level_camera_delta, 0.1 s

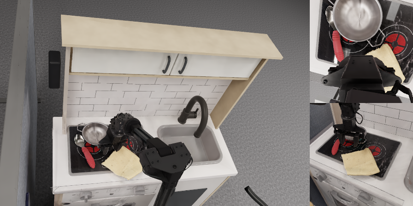R 73 829 516, -8 100 -2, 88 8 46, 40. Camera 891, 20 73 66, 97 -26 0

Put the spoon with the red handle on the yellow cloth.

R455503489503488493501
